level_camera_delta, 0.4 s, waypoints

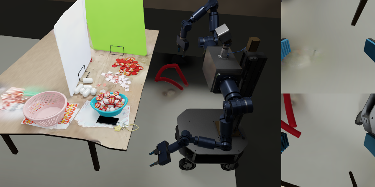R 393 1148 1916, 1 100 -1, 34 -1 -94, 91. L 78 1464 944, -73 69 -1, -1 1 100, 92. Base. Head 0 34. Camera 1266, 0 66 76, 100 0 0

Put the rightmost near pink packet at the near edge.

R500500500 L500500500500500500499 B519493519
